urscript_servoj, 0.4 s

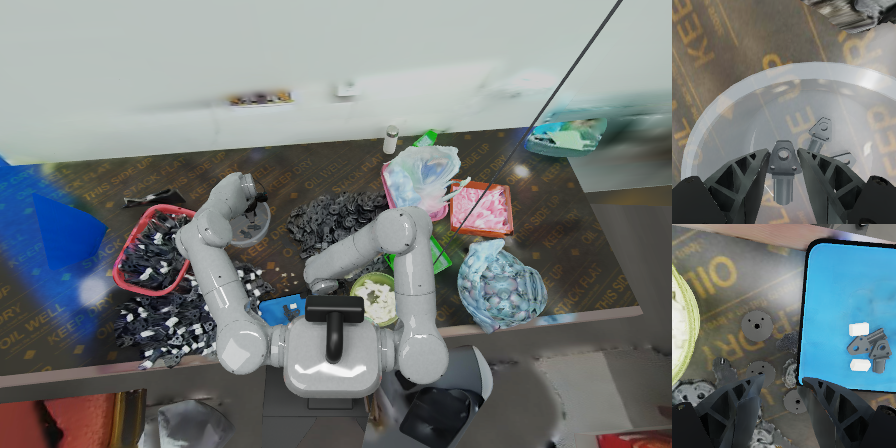R joints -148 95 138 -120 14 -2 38, 224 39 105, 2 -1 -100, -29 96 -1, 33. L joints 163 62 -113 -60 -66 18 -38, 561 339 86, 20 6 -98, -92 -33 -21, 23. Camera -134 3 1358, 46 0 -89, 3 -100 2
servoj([-2.5814, 1.6665, 2.4106, -2.0914, 0.2398, -0.0282, 0.6547]) # right
rq_move(147) # right
servoj([2.8444, 1.0786, -1.9693, -1.0442, -1.1587, 0.3142, -0.6611]) # left
rq_move(181) # left

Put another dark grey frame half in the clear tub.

servoj([-2.7846, 1.9237, 2.4947, -1.8710, 0.0718, -0.1255, 0.7263]) # right
servoj([3.0369, 1.1235, -1.9980, -0.8735, -1.1788, 0.2616, -0.6319]) # left
rq_move(255) # left
